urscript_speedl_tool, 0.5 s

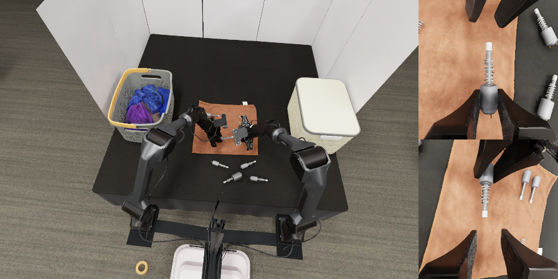R 150 928 597, -37 84 40, -17 -49 86, 29. L 57 959 594, 48 87 -1, 4 -4 -100, 21. Camera 1031, 0 85 52, 100 0 0

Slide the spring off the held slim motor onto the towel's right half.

speedl(in_tool([0.004, -0.001, 0.003, 0.00, 0.00, 0.00]), a=5) # right
rq_move(179) # right
speedl(in_tool([0.000, 0.000, 0.002, 0.01, 0.01, 0.00]), a=5) # left
rq_move(229) # left
